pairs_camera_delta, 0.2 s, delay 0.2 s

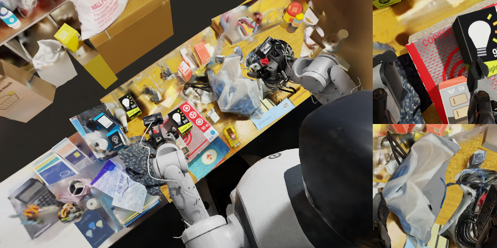R 269 -231 925, -58 -31 75, 63 -76 17, 104. L -95 25 975, -19 -44 88, 95 -32 4, 73. Camera 1129, -1 -21 -98

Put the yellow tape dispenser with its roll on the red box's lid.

R: position x=-8 y=+49 z=+12 rotation rx=-1.6 ry=+1.2 rz=-4.9 grip=-8 | L: position x=-32 y=-26 z=-4 rotation rx=+2.5 ry=-0.9 rz=+3.4 grip=+1
